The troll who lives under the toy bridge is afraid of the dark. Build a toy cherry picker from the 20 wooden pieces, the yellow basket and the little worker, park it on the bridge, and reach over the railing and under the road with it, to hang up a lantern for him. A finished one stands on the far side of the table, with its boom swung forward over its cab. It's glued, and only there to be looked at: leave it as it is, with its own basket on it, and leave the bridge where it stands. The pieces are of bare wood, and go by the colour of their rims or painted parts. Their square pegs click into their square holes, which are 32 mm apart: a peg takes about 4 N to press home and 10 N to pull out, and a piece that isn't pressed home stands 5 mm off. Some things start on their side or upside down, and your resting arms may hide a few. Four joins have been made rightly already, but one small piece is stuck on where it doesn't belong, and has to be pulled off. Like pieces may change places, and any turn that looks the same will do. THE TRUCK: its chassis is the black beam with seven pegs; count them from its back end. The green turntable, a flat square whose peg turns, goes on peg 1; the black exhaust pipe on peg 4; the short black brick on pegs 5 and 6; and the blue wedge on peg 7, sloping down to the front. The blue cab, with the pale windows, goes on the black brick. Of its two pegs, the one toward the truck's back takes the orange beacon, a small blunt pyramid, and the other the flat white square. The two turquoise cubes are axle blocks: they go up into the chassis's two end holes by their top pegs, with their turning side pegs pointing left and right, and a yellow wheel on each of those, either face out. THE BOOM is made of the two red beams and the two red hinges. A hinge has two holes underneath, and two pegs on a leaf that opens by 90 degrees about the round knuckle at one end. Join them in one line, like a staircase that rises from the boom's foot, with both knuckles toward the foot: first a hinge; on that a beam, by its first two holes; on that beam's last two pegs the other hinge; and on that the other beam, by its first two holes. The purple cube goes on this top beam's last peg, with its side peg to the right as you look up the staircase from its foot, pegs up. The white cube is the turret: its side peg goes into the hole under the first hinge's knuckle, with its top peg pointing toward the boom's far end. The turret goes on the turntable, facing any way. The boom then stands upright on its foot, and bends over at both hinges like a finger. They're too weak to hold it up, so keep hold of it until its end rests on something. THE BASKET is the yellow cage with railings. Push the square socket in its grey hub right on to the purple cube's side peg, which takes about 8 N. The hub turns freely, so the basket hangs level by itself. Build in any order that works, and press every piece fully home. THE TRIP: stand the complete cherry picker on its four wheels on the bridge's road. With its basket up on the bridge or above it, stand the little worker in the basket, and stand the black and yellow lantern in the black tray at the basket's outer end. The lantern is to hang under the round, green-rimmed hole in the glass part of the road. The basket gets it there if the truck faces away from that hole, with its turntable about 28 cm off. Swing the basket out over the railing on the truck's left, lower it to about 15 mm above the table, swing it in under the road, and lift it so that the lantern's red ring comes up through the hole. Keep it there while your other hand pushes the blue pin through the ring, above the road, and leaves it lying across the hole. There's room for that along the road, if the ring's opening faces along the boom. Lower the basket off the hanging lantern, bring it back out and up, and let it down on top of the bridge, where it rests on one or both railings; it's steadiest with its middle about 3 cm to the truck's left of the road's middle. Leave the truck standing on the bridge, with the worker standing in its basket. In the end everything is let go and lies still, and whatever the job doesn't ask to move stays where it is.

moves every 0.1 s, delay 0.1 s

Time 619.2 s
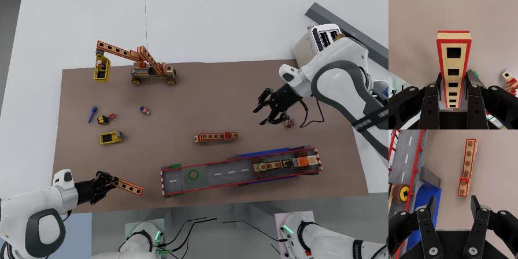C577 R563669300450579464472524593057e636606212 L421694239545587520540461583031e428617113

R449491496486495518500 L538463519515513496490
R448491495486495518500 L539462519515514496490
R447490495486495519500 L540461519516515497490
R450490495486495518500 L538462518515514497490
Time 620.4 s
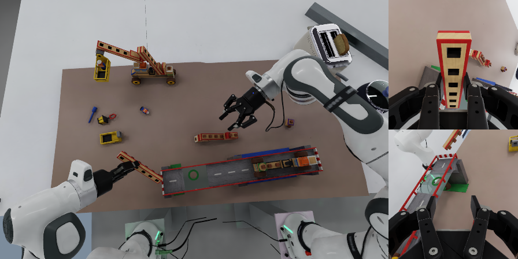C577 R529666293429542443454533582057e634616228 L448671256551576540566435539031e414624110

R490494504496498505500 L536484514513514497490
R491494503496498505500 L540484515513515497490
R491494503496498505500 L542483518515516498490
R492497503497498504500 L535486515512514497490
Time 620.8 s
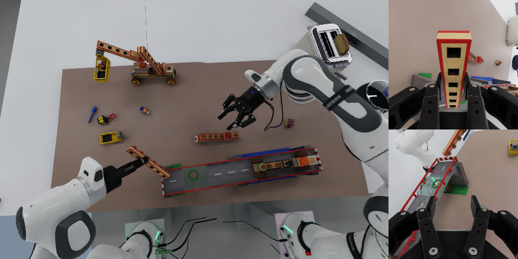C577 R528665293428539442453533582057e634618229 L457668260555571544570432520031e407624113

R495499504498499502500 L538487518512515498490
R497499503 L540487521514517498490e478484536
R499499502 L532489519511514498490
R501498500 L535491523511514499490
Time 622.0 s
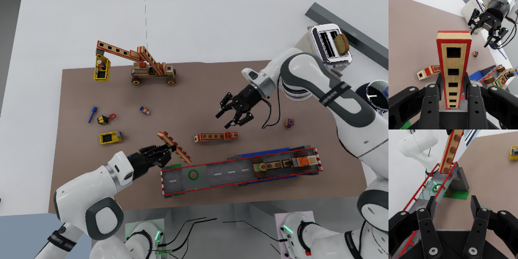C577 R526664295428536440450534580057e633621232 L482658271571552548569436466031e389620134

R501501498 L537491531511513502490
R501502498 L540490533513514503490
R501503498 L533492529511511503490
R501503498 L536492531512512503490
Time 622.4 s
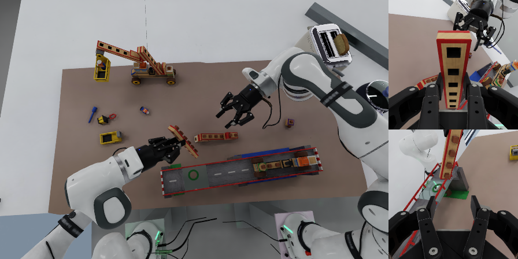C577 R527663294428536441451534580057e633620232 L492655277577545546564444447031e384619149

R500502499 L536492531512512503490
L533493530512511503490
L532493529511510503490
L529494526509509503490
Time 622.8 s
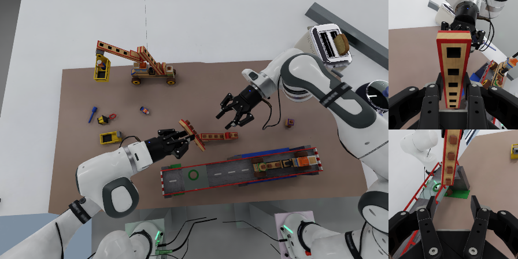C577 R527664294428536440451535580057e633620232 L500652282581540543558452434031e382619162

L526495524508508504490
L523496523507506504490
L520497522507505504490
L517498520506504504490
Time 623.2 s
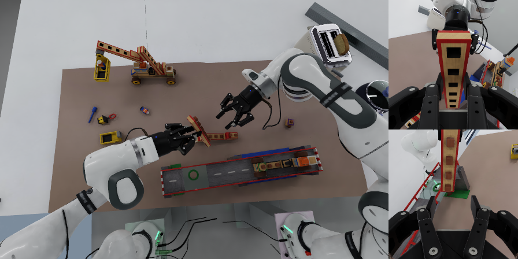C577 R527664294428537440451534580057e633620231 L506650285584537540553457427031e381620171

L516499519505504504490
L516498519505504504490
L516498519506504504490
L516498518506504505490
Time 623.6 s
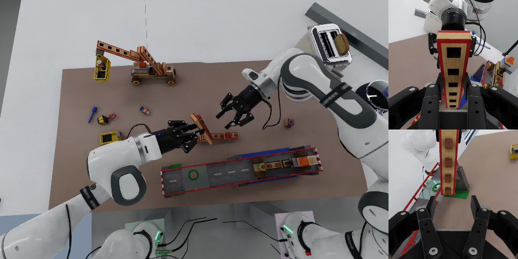C577 R527664294428537441451534580057e633620231 L508649286585535538551460423031e381621175

L514499516505503504490
L511500515503502504490
L509501514503501504490e516487510
L508501514502501504490
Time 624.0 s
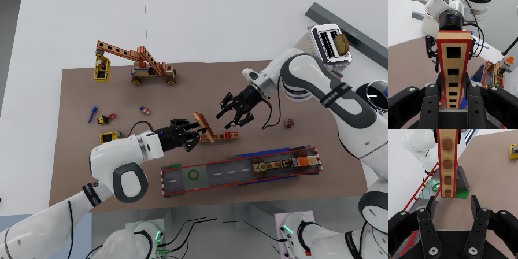C577 R527664294428537441451534580057e633620231 L510649287586534538549463421031e382621177

L508501514502501504490
L508501512501501504490
L508502509500501503490
L505502504
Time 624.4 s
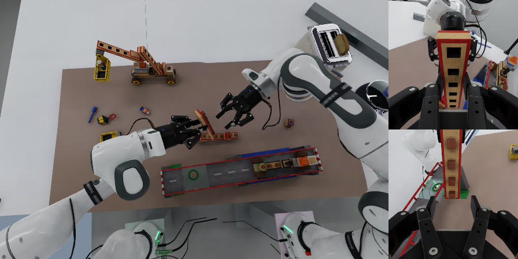C577 R527664294428537441451534580057e633620231 L511649290585535538550466420031e384619178

L502502501
hold
L497500497
L497499497
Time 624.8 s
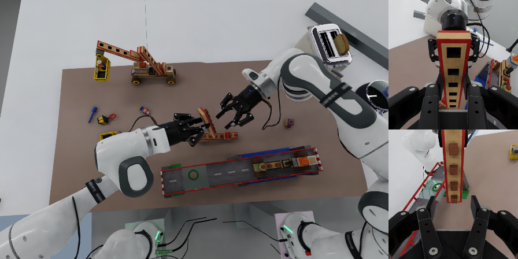C577 R527664294428537441451534580057e633620231 L513649291585538538550467420031e387617179

L497499497
L497498497
L497498497
L498498497
L498498496
L499498496
L500498496
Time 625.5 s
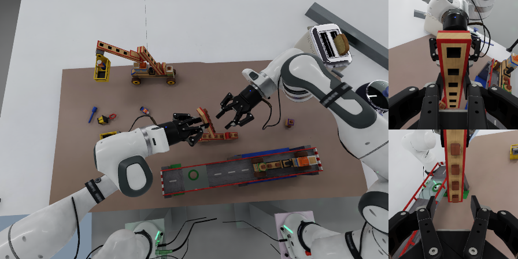C577 R527664294428537441451534580057e633620231 L512650292585538538551466420031e387617179

L500498496
L500498496
L500499496
L501500497
L501501498
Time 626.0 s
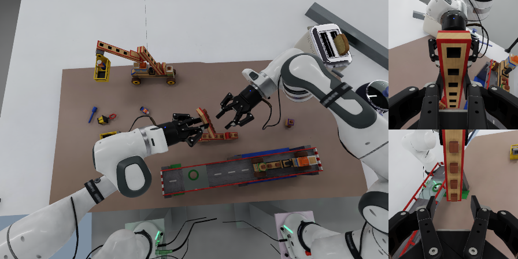C577 R527664294428536441451534580057e633620231 L512649291585537537550466420031e386617179

hold
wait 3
R498502498499500501500
R496503496
R490506492
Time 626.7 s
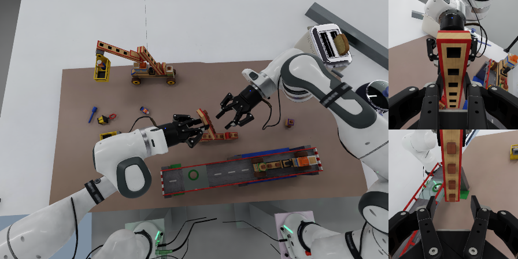C577 R526664294428536441451534580057e633620231 L512649290586537537549466420031e385618179

R487508488
R488507490
R489506489
R489505491
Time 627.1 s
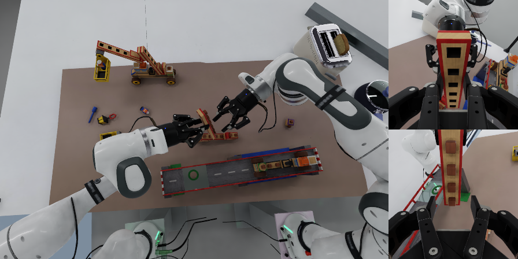C577 R523666291428535440450534580057e633620231 L512649290585536537549466420031e385618179

R490504491
R490504492
R491503492
R491503492
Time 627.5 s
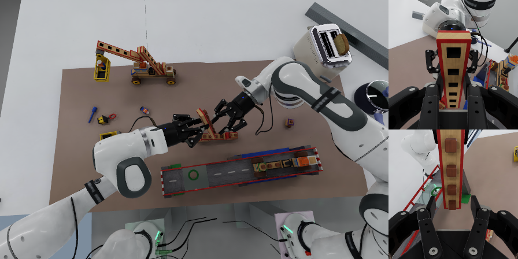C577 R521668289428534440450535580057e632619231 L512649290585536537549466420031e385618179

R492503493
R492502493
R493502494
R495501496
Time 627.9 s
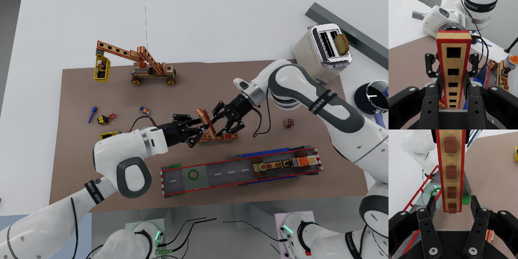C577 R519669287428534440450535580057e632619230 L512649290585536537549466420031e385618179

R496500497
R497499498
R497499499
R498499499
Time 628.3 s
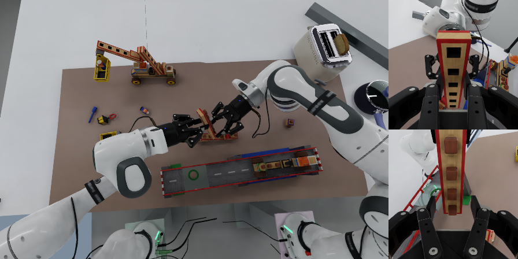C577 R518669287428534440450534580057e631618230 L512649290585536537549466420031e385618179

hold
hold
hold
hold
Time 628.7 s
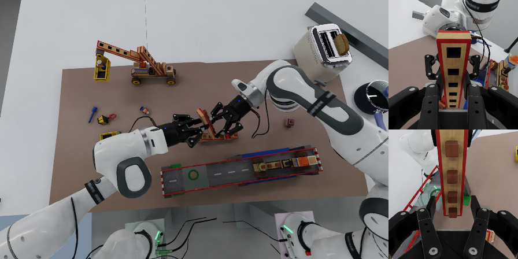C577 R517668286428535440451534580057e631618229 L512649290585536537549466420031e385618179

hold
hold
hold
hold
R499500498500500501460
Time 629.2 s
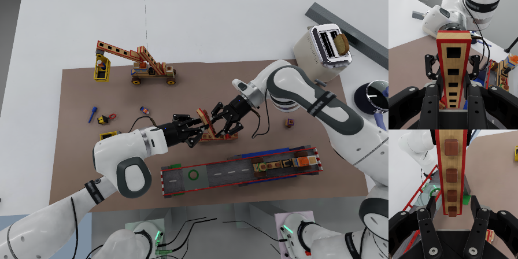C577 R518669287428536441451534580057e631618229 L512649290585536537549466420031e385618179

R499500497500500501460
R499500497500500501460
R499500498500500500460
R499499499500500500469
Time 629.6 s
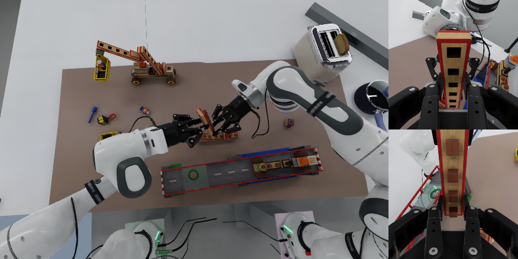C577 R518669286428535440450534580031e631618229 L512649290585536537549466420031e385618179

R499499499500500500469
R499499499500500500469
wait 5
L500500501500500500526
L500500501500500500526
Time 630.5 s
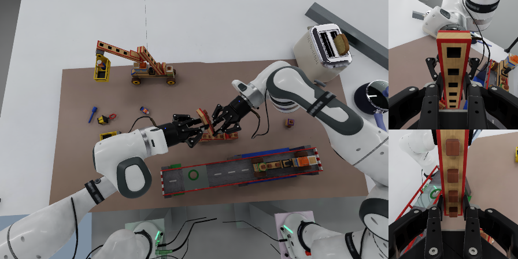C577 R518669286428535441451534580031e631618229 L512649290585536537549466420031e385618179

L500500501500500500526
L500500501500500500518
R502500501 L500499500500500500505
R503501502
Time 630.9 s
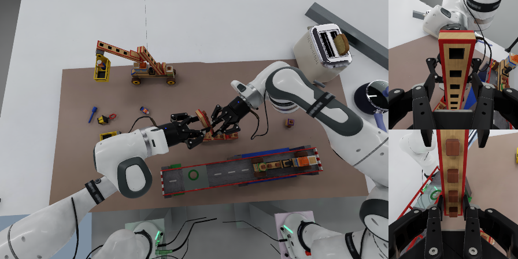C577 R517668285428535440450533580031e631618229 L512650290585537537550466420057e386617179

R503501502 L499498500
R503501502 L499498500
R503500502 L499498500
R502500502
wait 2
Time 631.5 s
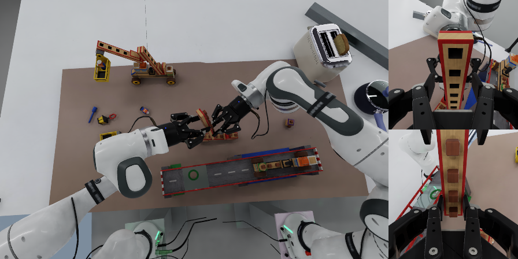C577 R517669286427535441451534580031e631618229 L512649291585537538550467420057e386617179

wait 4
R503498502 L496498497
R505497504 L492496496
R510493508 L483493491
R514488511499500499490 L475490486
R515485511496500496490 L467490481498500500500
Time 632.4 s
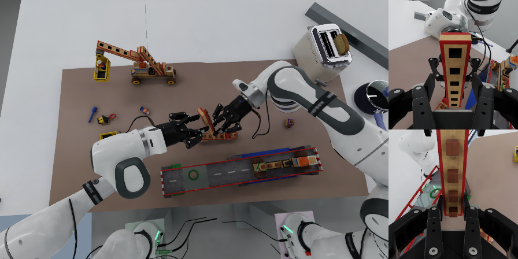C577 R519669287427535441451534580031e631618229 L510648291585537538551467420057e386617176

R515485510494501492490 L462490477
R512492507490501486490 L458496475494497502486
R511500504488501481490 L456501474491495504486
R510507503487501478490 L455507474488492507487
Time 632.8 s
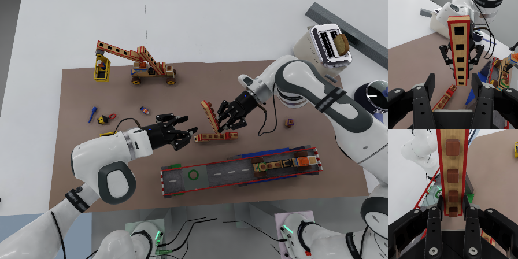C577 R523665289428535440456544578031e632618229 L499645288582542540555466424050e386616165

R507511504487502476490 L454511475486489509500
R503511504491501482490 L467511481489492507500
R502513505491501482490 L467514484488491509500
R504514506490502481490 L465517486486490510500
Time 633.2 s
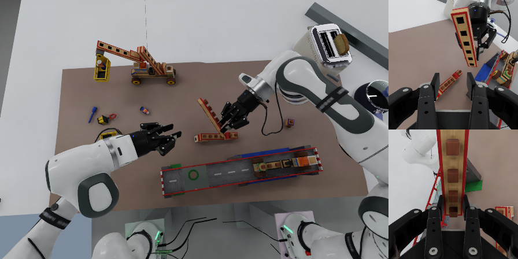C577 R526665288433540438469561573031e631618229 L486647283574553542565462434043e390614149

R503513507493501484490 L473515490489492509500
R504514508492502483490 L468515491488491510500
R505514508492503480490 L465516492486489512500
R503513507494502484490 L472513495489491509500
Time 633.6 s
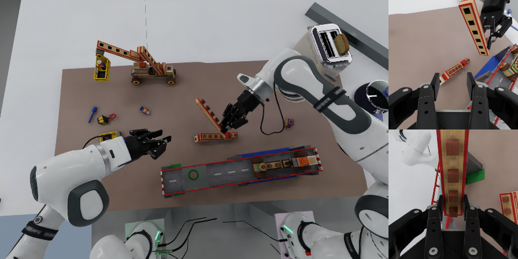C577 R527667288437545436483572567031e630619230 L477650279564564541574461445043e396613140

R503513507494503482490 L468512495488490511500
R504514507493504480490 L464514494486489512500
R503513507494503484490 L472511496488492510500
R504514507494505482490 L468510496487491510500
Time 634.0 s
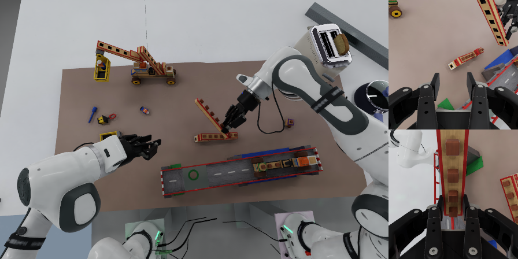C577 R529669289441549436499579561031e628619230 L467654276553576539583463458043e402612135

R505515507494506480490 L464512495486490511500
R504514507496504484490 L472510497489492509500
R505513506496505482490 L468510496488491511500e527487504
R506514506495507480490 L465511494486490512500e529486507
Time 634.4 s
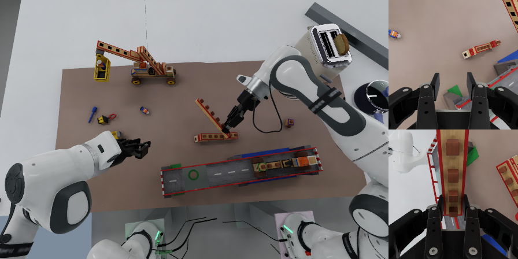C577 R530671289444553436514582556031e627620230 L458657274542584535589467470043e407610134

R505512506496506483490 L472509495488492510500
R505513506497507482490 L468509495487491510500
R507513505497509480490 L464511494486489511500
R506511505498507483490 L472509495488492509500
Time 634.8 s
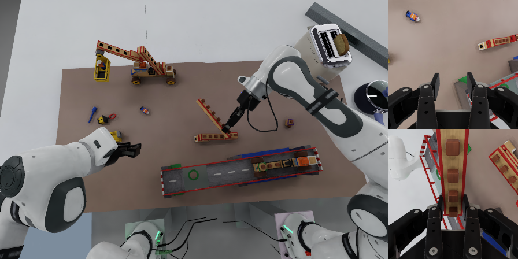C577 R531673290447557437531582548031e626620230 L448659272530591528595474482043e413608134

R507511504498508482490 L469509495487491510500
R508511504498510480490 L465510494485490511500
R507510504500508483490 L473508495488492509500
R507511504500510482490 L469509496487492510500
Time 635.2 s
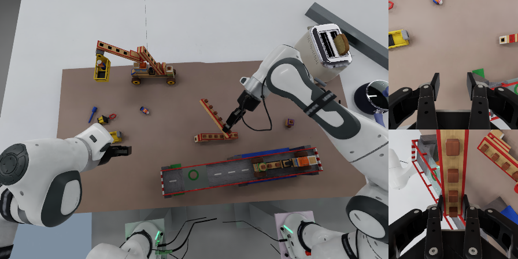C577 R533676290451562439550578538031e625619229 L437663269516597518599484498043e418605137

R508513503500512481490 L466511495486491511500
R506512503501510484490 L473508496488493508500
R507513502501511484490 L472511505490496507500
R508514502501513483490 L470515512491498506500
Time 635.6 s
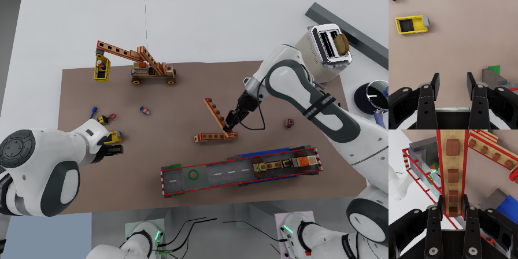C577 R534677291453566442564571529031e625618228 L427666267506599508599494508043e421603142

R508514501501511484490 L473515513493499505500
R508514501501511485490 L473518519494502502500
R508513501501511485490 L473520525496505501500
R508513502502513485490 L471522532497508500500
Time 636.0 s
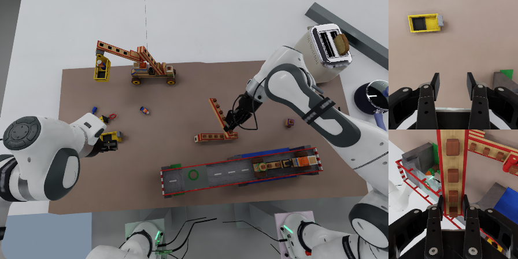C577 R536679291455570445575563519031e625616225 L419671271501600503599499512043e424600149

R507512501502509488490 L478517527498507500500
R507511500502509488490 L479518530499507500500
R508512500502510488490 L479519532499508499500
R508513502502512487490 L477522536500509498500
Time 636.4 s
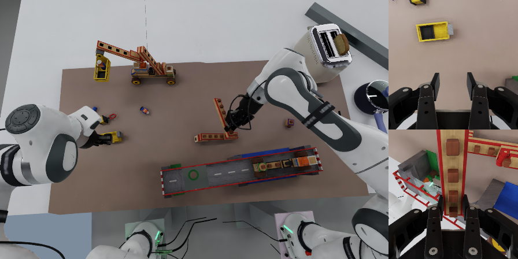C577 R537681291455573448582556508031e625614223 L411676278499600501600501508043e425599158

R507511501503510489490 L483518530500508497500
R507511501502510489490 L485519532500507496500
R508511501502511488490 L486520534500508496500
R508511501502513487490 L483522538500508496500
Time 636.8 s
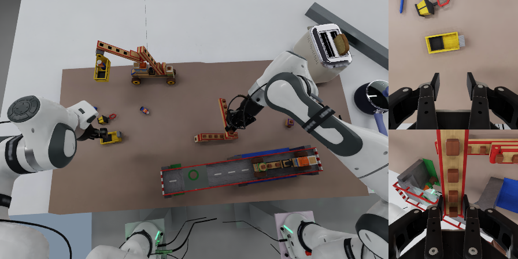C577 R538682292455576452587549497031e625612220 L403682285497600500600503502043e427598167

R507510501502510489490 L487518532500507496500
R507510500502510490490 L485519534500507496500
R508510501502512490490 L484520537501508496500
R508511502502514489490 L480522540501508496500
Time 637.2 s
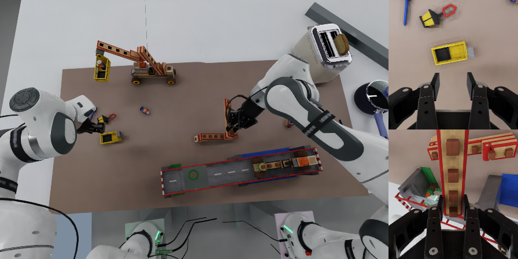C577 R540684292456578456589542485031e625610217 L397688292497600500600503497043e429599178

R507509501502510491490 L483518533501507497500
R507509500502511491490 L481520534501507497500
R507509500502512491490 L479521537501507497500
R507510501502514490490 L476523540501508496500
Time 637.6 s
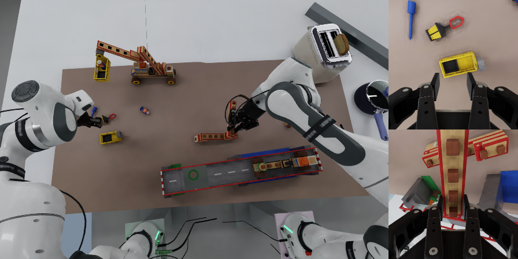C577 R541686292455580460589536473031e626608214 L391693300498600499600502492043e432602189

R506508500502510492490 L480519534501506497500
R506508500502511492490 L478520535501506498500
R506508501501512493490 L479521537502507497500
R507509501501515492490 L476522541502508497500
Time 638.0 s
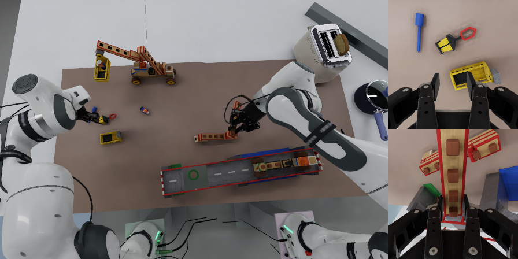C577 R542687292455582465587531461031e626606211 L384699307498600498599502488043e433606201

R505507500501511494490 L481518535502507497500
R505506500501512494490 L481522535502507497500
R504505500501513495490 L482524537502507497500
R504506500500515495490 L480527539502508496500
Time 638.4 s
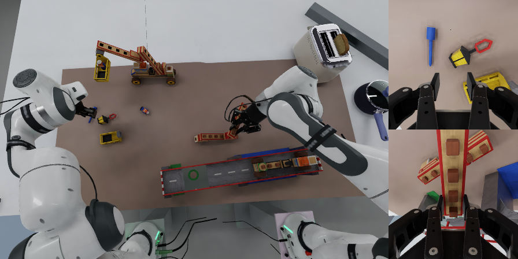C577 R544689293455584469582525449031e627605209 L377705315498600499599502483043e432612211

R502504499501511496490 L484521532502507496500
R501504498500513497490 L485526531501507496500
R501504499499515497490 L487530530501507496500
R501504499499516497490 L489531530502506496500
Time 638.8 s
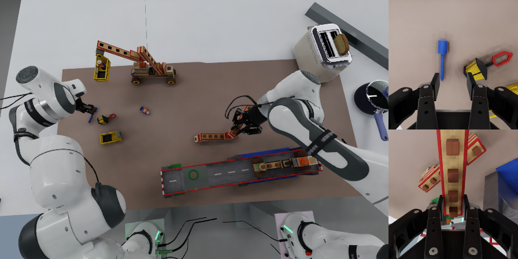C577 R546691293454585474575521437031e628604206 L370712322497600499598502479043e430620220

R503506499498519498490 L491531527502506496500
R503506499497522498490 L492528525502505496500
R505507499496525499490 L496518521502505496500
R505507499495526499490 L500509517503504497500
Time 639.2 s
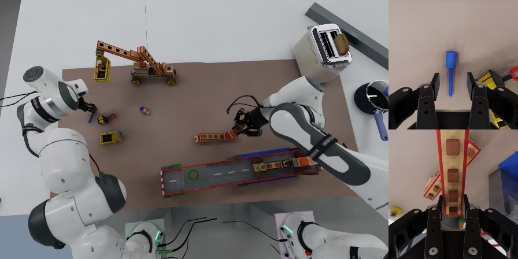C577 R548693294451585480561517422031e629602203 L367722326498600497597501476043e427627226

R505506498494526500490 L503503513503504496500e493506504
R505506498494526501490 L505499511503503496500e494502501
R505506498493525502490 L505498509503503496500
R505506498493525503490 L503498507503503497500
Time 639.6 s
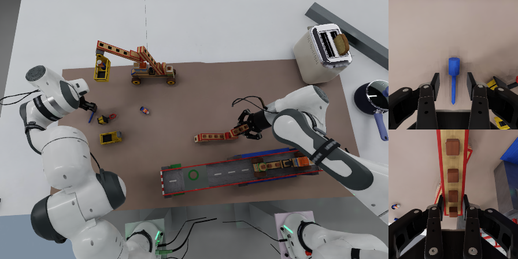C577 R550696294446583487537510408031e630601199 L366723328498600498597501475043e426629228

R505509499493523503490 L503499505502503497500
R504512499493520503490 L504500504502502498500
R502516499495514502490 L503500503
R500518499497509501490 L502501502
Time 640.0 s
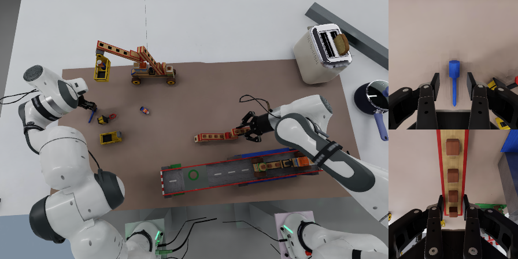C577 R552700294441580493514502401031e631600196 L366723330500600500596500473043e425629228

R498517500499505500490
R496513501
R494511502
R492510503
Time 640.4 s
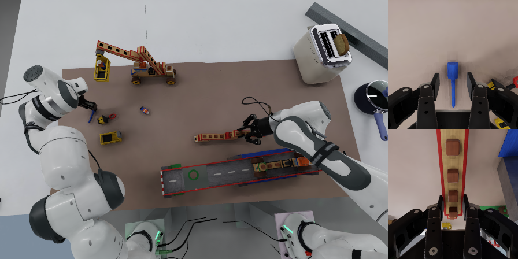C577 R554705293440580495507499400031e631600196 L367723330501600500596499472043e425629228

R491511504
R490512505
R489512505
R489511505502498500490
